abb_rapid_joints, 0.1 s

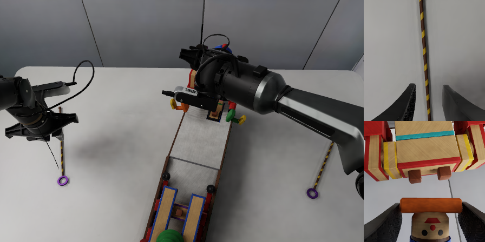R joints 46 107 -88 -55 54 -89, 434 -76 246, 79 -14 -60, 27 95 13, 60. L joints 7 104 -57 0 38 -10, 344 353 63, 18 6 -98, 30 -95 0, 27. Camera -35 5 665, 58 1 -81, 1 -100 0
T_ROB_R: MoveAbsJ [45.9,107.2,-87.6,-55.1,54.3,-88.9], vmax, fine, tool0;
T_ROB_R: g_MoveTo 59.7;
T_ROB_L: MoveAbsJ [6.9,103.8,-57.2,-0.3,38.3,-9.5], vmax, fine, tool0;
T_ROB_L: g_MoveTo 26.6;

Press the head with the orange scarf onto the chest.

T_ROB_R: MoveAbsJ [45.0,107.5,-88.6,-52.9,54.4,-91.3], vmax, fine, tool0;
T_ROB_R: g_MoveTo 45.3;
T_ROB_L: g_MoveTo 26.4;
